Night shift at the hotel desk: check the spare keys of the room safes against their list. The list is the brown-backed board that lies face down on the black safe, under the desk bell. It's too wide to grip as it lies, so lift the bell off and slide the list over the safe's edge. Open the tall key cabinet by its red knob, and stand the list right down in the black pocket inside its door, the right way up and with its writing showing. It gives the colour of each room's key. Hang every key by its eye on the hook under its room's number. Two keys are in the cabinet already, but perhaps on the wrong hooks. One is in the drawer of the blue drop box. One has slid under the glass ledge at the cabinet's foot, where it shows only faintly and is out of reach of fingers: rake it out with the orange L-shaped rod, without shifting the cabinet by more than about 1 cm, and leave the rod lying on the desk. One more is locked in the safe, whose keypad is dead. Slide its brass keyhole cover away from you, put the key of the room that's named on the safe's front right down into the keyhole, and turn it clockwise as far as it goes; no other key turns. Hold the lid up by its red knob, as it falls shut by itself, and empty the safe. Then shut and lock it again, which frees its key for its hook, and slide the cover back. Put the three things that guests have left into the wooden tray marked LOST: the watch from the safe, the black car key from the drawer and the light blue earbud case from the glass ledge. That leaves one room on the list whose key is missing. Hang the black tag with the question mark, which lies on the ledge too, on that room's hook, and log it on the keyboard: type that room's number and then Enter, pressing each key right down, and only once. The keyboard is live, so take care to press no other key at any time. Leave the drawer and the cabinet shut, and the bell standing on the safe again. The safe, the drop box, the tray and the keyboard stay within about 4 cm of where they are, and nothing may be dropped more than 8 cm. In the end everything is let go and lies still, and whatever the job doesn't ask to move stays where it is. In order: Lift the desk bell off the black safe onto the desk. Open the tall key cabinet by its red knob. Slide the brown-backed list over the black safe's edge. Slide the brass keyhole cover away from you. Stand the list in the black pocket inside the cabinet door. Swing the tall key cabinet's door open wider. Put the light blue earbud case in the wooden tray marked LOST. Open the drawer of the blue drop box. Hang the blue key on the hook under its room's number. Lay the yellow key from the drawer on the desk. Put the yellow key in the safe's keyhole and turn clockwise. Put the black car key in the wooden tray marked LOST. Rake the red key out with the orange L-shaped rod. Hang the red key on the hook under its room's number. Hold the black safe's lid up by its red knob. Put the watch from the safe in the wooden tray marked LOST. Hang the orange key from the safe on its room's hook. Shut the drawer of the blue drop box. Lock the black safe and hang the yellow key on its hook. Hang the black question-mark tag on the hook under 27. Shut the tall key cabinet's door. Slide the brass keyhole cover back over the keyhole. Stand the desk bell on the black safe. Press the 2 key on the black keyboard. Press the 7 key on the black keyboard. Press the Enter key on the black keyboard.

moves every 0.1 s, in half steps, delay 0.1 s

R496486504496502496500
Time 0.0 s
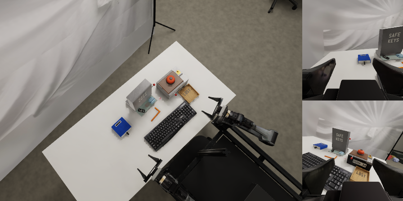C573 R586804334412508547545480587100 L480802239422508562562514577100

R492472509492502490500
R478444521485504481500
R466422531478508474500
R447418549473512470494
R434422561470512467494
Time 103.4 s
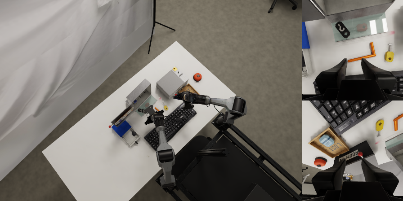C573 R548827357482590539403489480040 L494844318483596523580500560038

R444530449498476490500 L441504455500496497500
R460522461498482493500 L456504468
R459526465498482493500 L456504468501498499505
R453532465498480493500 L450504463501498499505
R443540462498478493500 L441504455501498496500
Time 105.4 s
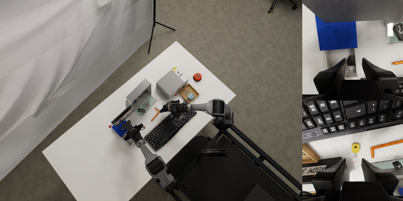C573 R523843341482593531414500449040 L459845291485597521575497567042

R498500493 L488504489
R500500494 L494504492
R501500496 L498504496
L501504499
L503504500
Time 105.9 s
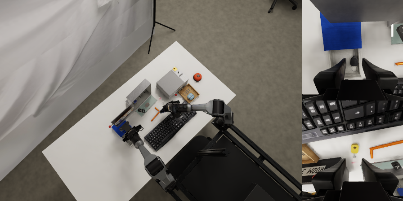C573 R523843340482594531414500449040 L456845290485597521574497567042

L503504500
L503504500
L503504500
L501504499
L501504499
hold
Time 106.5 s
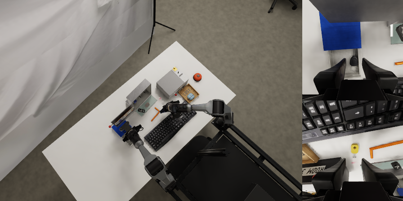C573 R523843340482594531414500449040 L457845290486597521574496567042

hold
R499514499500498500500 L497512503499500501492
R497528500 L492522509497500503492
R494548500500496500500 L491528510497500503485
R493562499499494499500 L487526515499500504485
R492562503 L487522518503500506485
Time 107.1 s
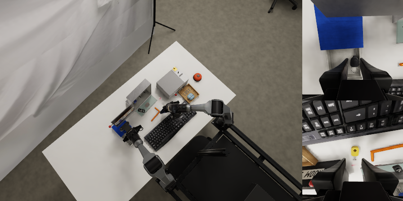C573 R523848339483594529415501448040 L457850289487598518574497568026

R492554506 L487520518505500507492
R493540507 L488520519505502507500
R495530509 L491524516
R498520509 L492522515
R498514509 L494520513
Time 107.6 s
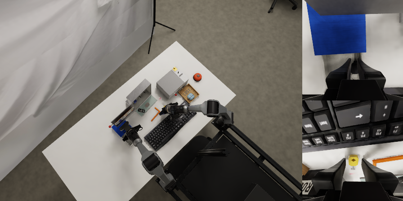C573 R522856339483594528416501446040 L455855291486597519574498568016

R499510510 L495516512
R500510508 L498514509
R500508508 L499506507
R500508508 L499508507
R500508508 L498508509
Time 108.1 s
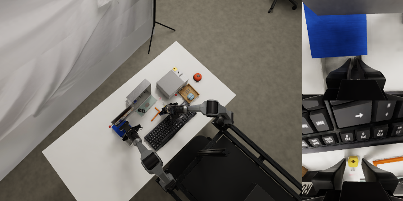C573 R522857339482594528416501446040 L454857292485597519574498568016

R500508508 L500508506
R502506507501500501492 L500508500499502501494
R502506504500500500492 L498508496497506500494
R503506503500500500485 L497508492494508500500
R501506501500500500485 L495506487494508500500
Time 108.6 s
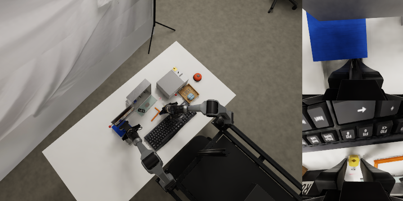C573 R522857340482594529416501446030 L453857293483596520575499566011

R501506499500500500485 L492508482496506499500
R500506497500500500485 L490508478
R500504497500500500492 L489508476
R501504499499500499492 L485508472
R501504496499500499492 L484508470497500497500
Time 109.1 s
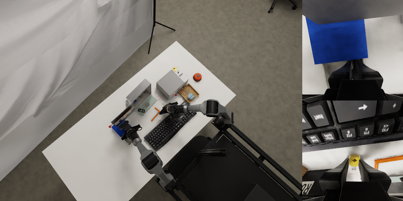C573 R522857341481594530416500446025 L452857292483596521578500562010

R500504497 L484508470
R501504499 L489508471
R501504499 L490508472
R500504497 L494508473
L497508476
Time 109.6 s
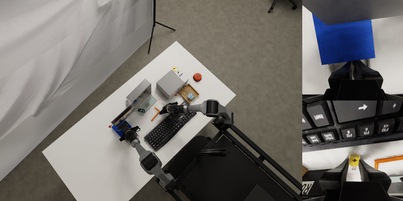C573 R522857341481594530416500446025 L449857290483596521579501562010

L499508477
L499508477
L500492479496498496506
L502478483496498496506
L515464481500496500515
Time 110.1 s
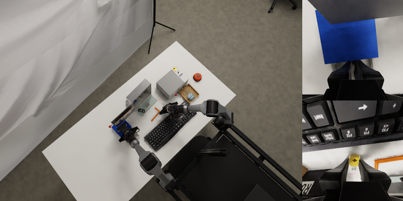C573 R522857341481594530416500446025 L448857289483596521578500562013

L523452480504494504512
L527452479509490508521
L523458483512490511517
L519464491513490512508
L515468498513492512500
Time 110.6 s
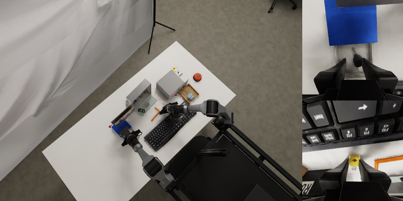C573 R522857341481594530416500446025 L454853282482596520574500567042

L511470502513494512500
L509470505512496511500
L506472505512496511500
L506472505510496509500
L506472505510496509500
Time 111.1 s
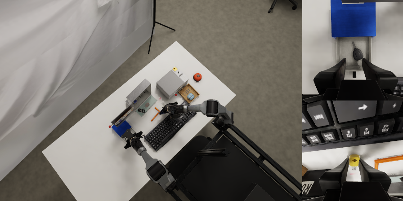C573 R522857341481594530416500446025 L457851279477595522571501571042

L506472508510498509500
L501474511509500508500
L498476514507502507500
L497478516506502505500
L497478516506502505500
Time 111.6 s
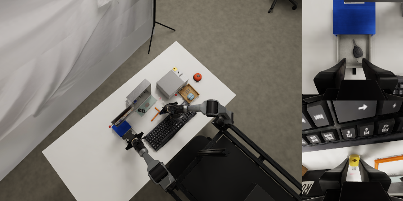C573 R522857341481594530416500446025 L458850277475594523569501572042

L497478516506502505500
L497478516506502505500
L496482513506502505500
L495486512504500504500
L496490507
L496494504
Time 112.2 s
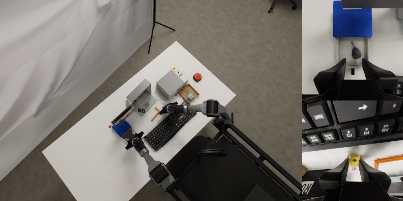C573 R522857341481594530416500446025 L458848279473593525570501571042

L497496503
hold
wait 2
R503482497
R505464494
R509434487
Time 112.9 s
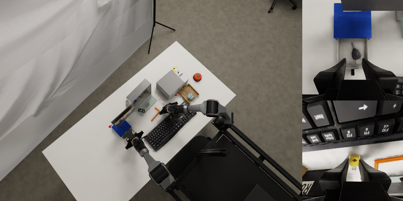C573 R522857340481594529416500446025 L458847279473593526570501572042

R510404483
R511374488502506507490
R505360494503510514490
R493384526504522525490
R484412550504532531490
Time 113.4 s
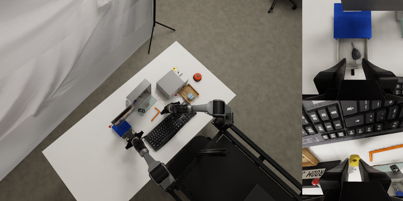C573 R524843338481594529414499448025 L458847279473593526570501572042

R479432570503540535490
R476434580505540539490
R473430583505538542490
R474428585505538545490
R478428583503538544490
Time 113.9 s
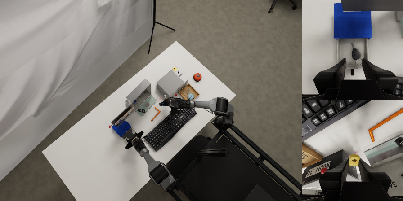C573 R522836350472589535406482473025 L458847279473593526570501572042

R483428582503538544490
R488428581503536544490
R491426581502536545490
R494426581501534544490
R497426581499534545490
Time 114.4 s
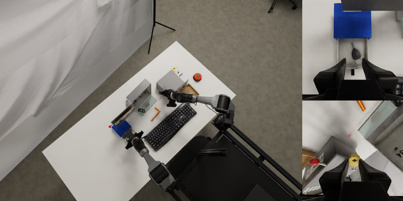C573 R519830366461581544409458498025 L458847279473593526570501572042

R499426578499532545490
R502424578498532547490
R505424575497530548490
R509424573497530548490
R512426570497528548490
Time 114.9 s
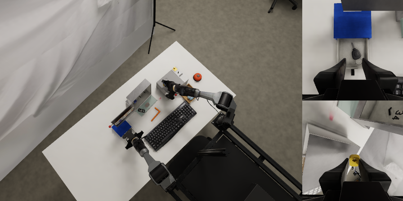C573 R520823381452571551426436520025 L458847279473593526570501572042

R513426569494528548490
R516426566492526550490
R519428563491524549490
R521430560488522549490
R522432556488520549490
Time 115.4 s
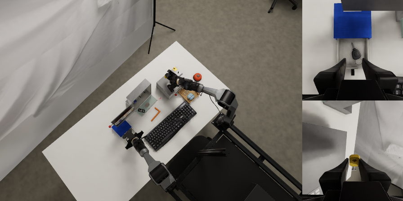C573 R523817395442560556456420541025 L458847279473593526570501572042

R525436553485520549490
R528438547481520550490
R529442543480518549490
R530444538477516549490
R531448531474512547490
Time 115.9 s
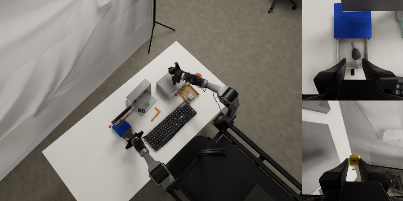C573 R528815404435551556485419556025 L458847279473593526570501572042

R532452524472508545490
R535458518471508541490
R535462515472508540490
R536464511468508538490
R536466505469506537490
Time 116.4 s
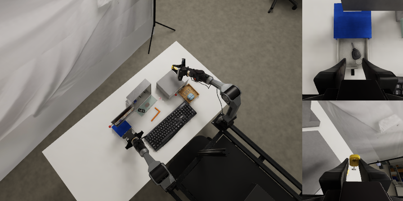C573 R535815409427546550511435575025 L458847279473593526570501572042

R536470503466504534490
R537474498466504531490
R537474495465504530490
R536480490464502527490
R536480487464502527490
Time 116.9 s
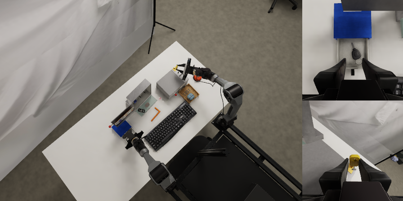C573 R542816409420543541526463589025 L458847279473593526570501572042

R535482486464502524490
R525478490477502517490
R512486492488502510490
R505492494495500506490
R504494496497500506490
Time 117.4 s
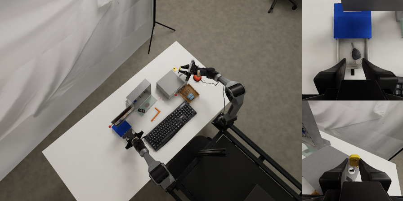C573 R547818405415541534531488594025 L458847279473593526570501572042

R503490500499502507490
R500488503503502506490
R497486506504502504490
R495488506507502504490
R493490505507500504490
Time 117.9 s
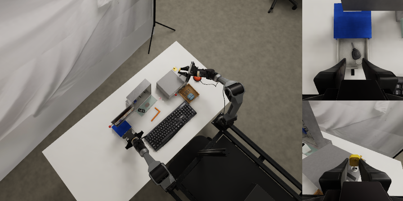C573 R547822404415541532532493594025 L458847279473593526570501572042

R496484504509500502490
R496478504507500501490
R497476503507500501490
R497476503507500501490
R497476503507500501490
R497476503507500501490
R499478504507500501490
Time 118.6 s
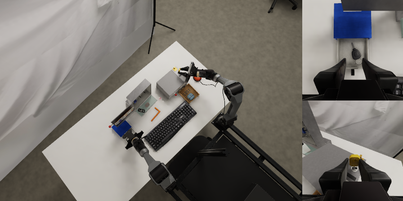C573 R547823404414540532532493594025 L458847279473593526570501572042

R499480504
R500484506
R500490506
R500494506
R502496504
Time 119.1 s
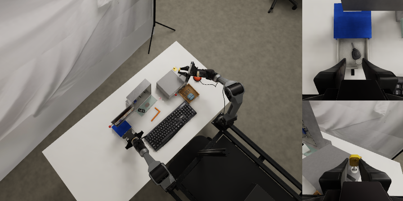C573 R547821404414539533532491594025 L458847279473593526570501572042

R500496503
hold
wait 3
R501504501
R503510500
R503512500
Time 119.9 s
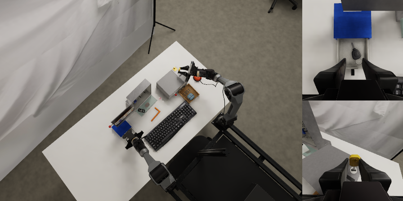C573 R547820405414539534532490594025 L458847279473593526570501572042

R503516500501500501490
R503520497
R501526496
R501526493494498500490
R498524493494498500490
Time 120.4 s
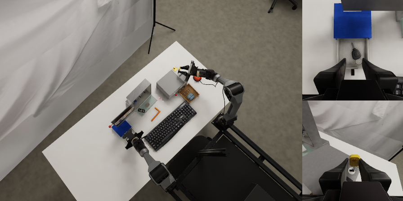C573 R547821406414537536533487593025 L458847279473593526570501572042

R497520492493498502490
R494518492494498500490
R492516490494496500490
R492514490
R492514488
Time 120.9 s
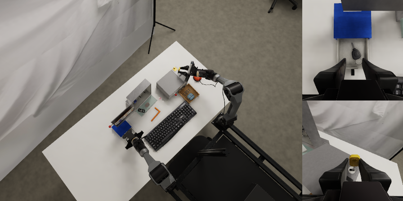C573 R547822406415538535533488594025 L458847279473593526570501572042

R492512485
R492512485
R495514485
R498518487493498502490
R501520490493498502490
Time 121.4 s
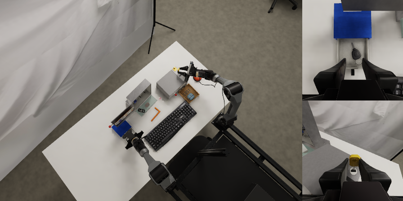C573 R546822405414538535532488594025 L458847279473593526570501572042

R501522490492498503490
R501526490490498502490
R503528494489498503490
R503528497487498505490
R504532498486498503490
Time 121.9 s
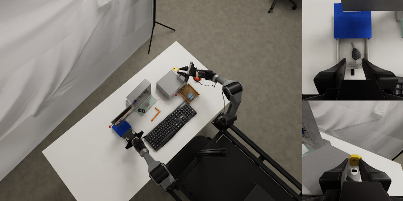C573 R545823405413537534532490594025 L458847279473593526570501572042

R504536501485498502490
R506540503485500502490
R507542501486498501490
R508542500489498498490
R508542497488500495490
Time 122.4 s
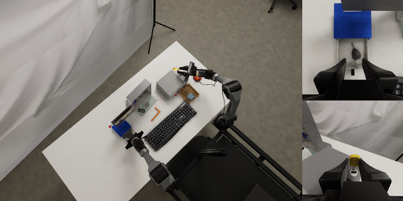C573 R545823407411533531532496595025 L458847279473593526570501572042

R507542495490500493490
R508542494491500492490
R508540494491500492490
R508542494491500492490
R507538495493500493490
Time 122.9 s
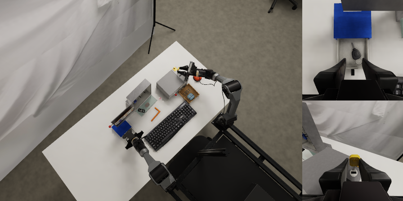C573 R545823407411532531532498595025 L458847279473593526570501572042

R507536495494500492490
R505532494495500493490
R505530494495500493490
R504530493495500493490
R505530494495500493490
R505530494495500493490
R505530494494500492490
R505530494494500492490
R505530494495500493490
R505530494497500492490
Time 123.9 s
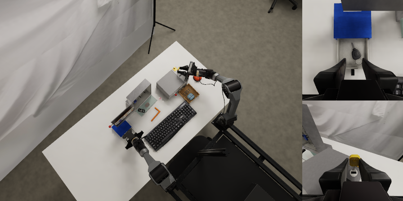C573 R545823407410531530532499595025 L458847279473593526570501572042

R504530493497500492490
R505530494495500493490
R504526493495500493490
R504522493495500493490
R505518494495500493490
R505514494497500492490
R504510493497500492490
R504508493495500493490
R505512494495502493490
R504514496497502492490
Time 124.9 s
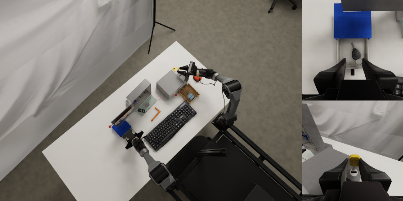C573 R545823407410532530531500595025 L458847279473593526570501572042

R504518496498502493490
R504520496498502493490
R504524496498502493490
R504526496497502492490
R506530497497502492490
R506532497497502492490
R506532497497502492490
R506530497497502492490
R506530497497502492490
R506532497497502492490
R506532497497502492490
R506530497497502492490
R506530497497502492490
R506530497497502492490
R506532497497502492490
R506532497497502492490
R506530497497502492490
R506530497497502492490
R506532497497502492490
R506526497497502492490
R504522498497502492490
R504518498497502492490
R506514497497502492490
R506510497497502492490
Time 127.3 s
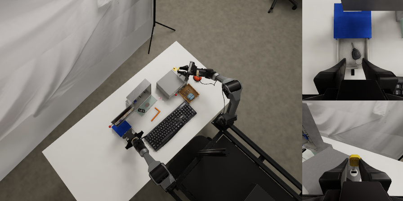C573 R545823407410533530531499595025 L458847279473593526570501572042

R506506497497502492490
R506510497497502492490
R503516497498502493490
R503518497497502494490
R503520497498502493490
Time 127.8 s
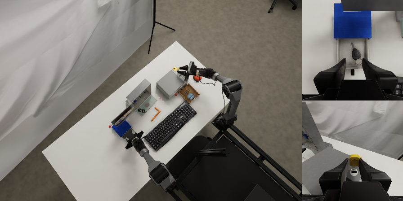C573 R545823407411535529531500595025 L458847279473593526570501572042

R504524498498502493490
R504526498498502493490
R504530498497502492490
R504532498497502492490
R504532498497502492490
R504532498497502492490
R504530498497502492490
R504530498497502492490
R504530498497502492490
R504532498497502492490
R504532498497502492490
R504530498497502492490
R504530498497502492490
R504532498497502492490
R504532498497502492490
R504530498497502492490
R504530498497502492490
R504522498497502492490
R504512498497502492490
R504504498497502492490
R504496498497502492490
R506490497498502493490
R504480496
R507478493507502495490
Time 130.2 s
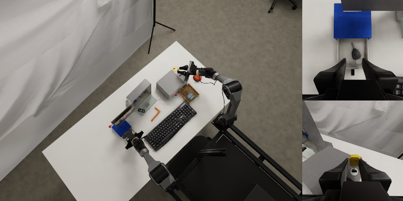C573 R545823406412539529531500595025 L458847279473593526570501572042

R508474491514500497490
R507466490520500499490
R512462490520500502490
R511464491514500505490
R510464495510502507490
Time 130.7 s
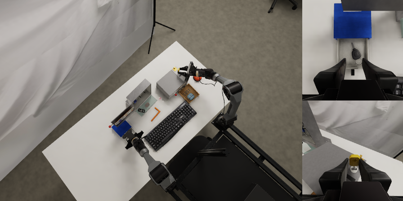C573 R546824405415542531530491595025 L458847279473593526570501572042

R508464497506502508490
R508464497505502507490
R507464498505502507490
R507464498505502507490
R507464498505500507490
R507464498505500507490
R507464498505502507490
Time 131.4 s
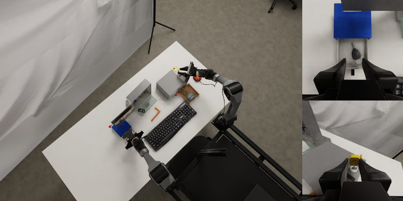C573 R546824405415541532530489595025 L458847279473593526570501572042

R507468498503502508490
R504472501502500507490
R496478499503498506490
R490480496503498506490
R489484498
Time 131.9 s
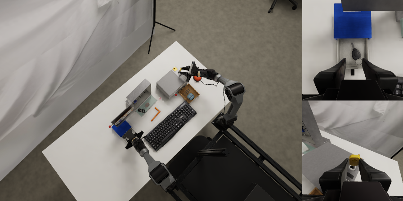C573 R549822405415540534532489594025 L458847279473593526570501572042

R491490498
R494492500
R494494500
R496496502
R497496503
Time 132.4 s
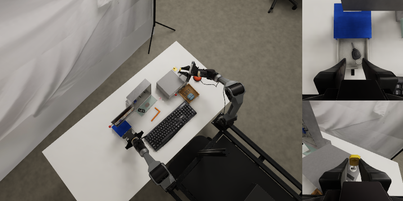C573 R548821405414539533532490594025 L458847279473593526570501572042

R500498503
hold
hold
hold
R499504501498500496490
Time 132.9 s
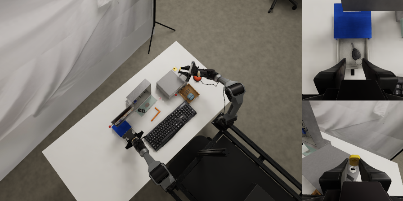C573 R548820405414538534532489594025 L458847279473593526570501572042

R499510501497500492490
R499514501495500490490
R500522500495502487490
R503522500497502489490
R503522500498502493490
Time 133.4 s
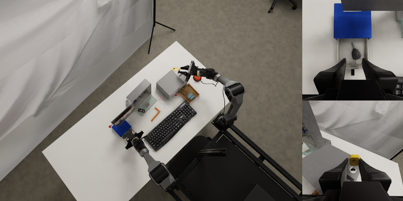C573 R547820405415541533531489594025 L458847279473593526570501572042

R501520501
R501520501
R499520501
R497520503
R497518503
